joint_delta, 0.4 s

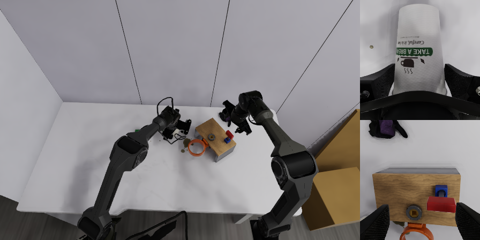R joints 13 101 -89 -2 68 71, 393 -216 201, 20 3 -98, -83 -52 -19, 69. L joints -33 138 -111 13 51 73, 474 48 40, 31 0 -95, 88 -37 29, 80. Camera -116 30 977, 56 -2 -83, -2 -100 1

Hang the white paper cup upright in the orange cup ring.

R501494495497494496501 L500500500500500500499
